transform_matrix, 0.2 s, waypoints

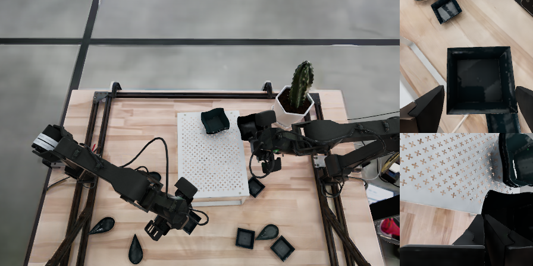R 57 -142 227, 41 52 -75, 81 17 56, 1. L -178 78 174, -15 -45 -88, -77 61 -18, 60. Camera -305 24 1040, 43 0 -90, 1 -100 0
right matrix: -0.420 0.809 0.411 0.057 0.836 0.169 0.523 -0.142 0.354 0.563 -0.747 0.227; gripper: 0.001
left matrix: -0.618 -0.772 -0.146 -0.178 -0.656 0.610 -0.445 0.078 0.433 -0.180 -0.883 0.174; gripper: 0.060

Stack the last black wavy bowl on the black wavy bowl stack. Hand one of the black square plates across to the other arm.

right matrix: -0.420 0.809 0.413 0.063 0.836 0.167 0.522 -0.131 0.353 0.564 -0.746 0.236; gripper: 0.000
left matrix: -0.590 -0.797 -0.127 -0.169 -0.678 0.574 -0.459 0.074 0.439 -0.185 -0.879 0.181; gripper: 0.049
